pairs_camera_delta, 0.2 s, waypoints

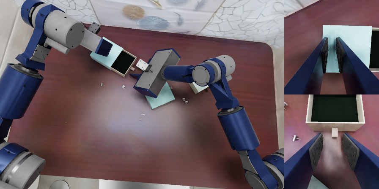R -23 -89 612, -53 -15 84, 51 -84 18, 34. L -157 -189 594, 13 -12 98, 87 49 -6, 13. Camera 607, 4 -18 -98

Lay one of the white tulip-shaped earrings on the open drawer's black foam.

R: position x=+0 y=-2 z=-2 rotation rx=+0.2 ry=-0.3 rz=+0.5 grip=-1 | L: position x=+0 y=+2 z=+2 rotation rx=-0.7 ry=-0.5 rz=-0.4 grip=-1
